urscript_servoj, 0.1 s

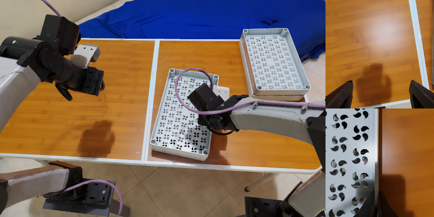R joints 47 99 52 -23 24 49, 288 -102 56, 51 -6 -86, -11 -99 0, 2. L joints -8 69 68 -66 0 0, 265 274 229, 40 -5 -92, -13 -99 0, 60. Camera -78 0 731, 49 10 -87, 11 -99 -5
servoj([0.8213, 1.7278, 0.9056, -0.4078, 0.4258, 0.8595]) # right
rq_move(249) # right
servoj([-0.1444, 1.2014, 1.1952, -1.1510, -0.0063, -0.0072]) # left
rq_move(84) # left

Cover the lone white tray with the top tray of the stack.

servoj([0.8186, 1.7257, 0.9006, -0.4052, 0.4189, 0.8659]) # right
rq_move(255) # right
rq_move(85) # left
